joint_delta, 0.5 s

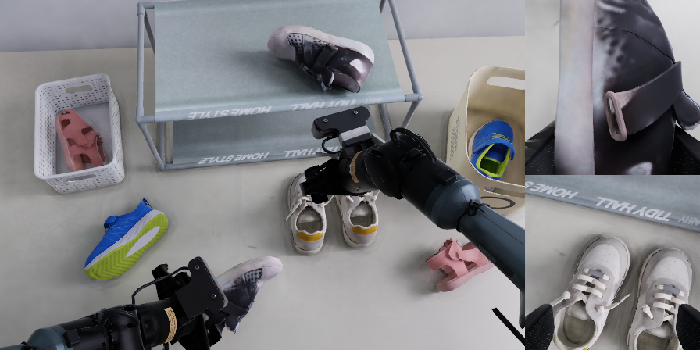R joints 33 95 -64 0 42 13, 333 -114 159, 34 16 -93, 32 -95 -4, 84. L joints -61 72 -19 20 11 -17, 141 98 72, 30 -39 -87, -85 -52 -6, 66. Camera 9 8 855, 43 0 -90, 0 -100 0

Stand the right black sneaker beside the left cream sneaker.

R350484433708523064501 L553553484490348335459
